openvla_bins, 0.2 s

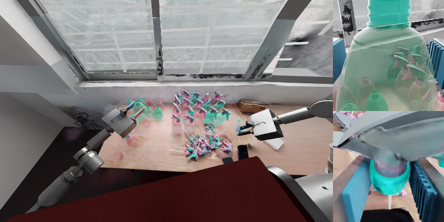R 443 124 564, -40 46 79, 42 -68 61, 30. L -163 -20 526, 58 -63 51, 81 45 -37, 63. Base. Head -11 51. Camera 754, 0 -62 -78

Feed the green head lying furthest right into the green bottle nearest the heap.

128 128 128 128 128 128 79 128 128 128 128 128 128 197 128 128 128 128 128
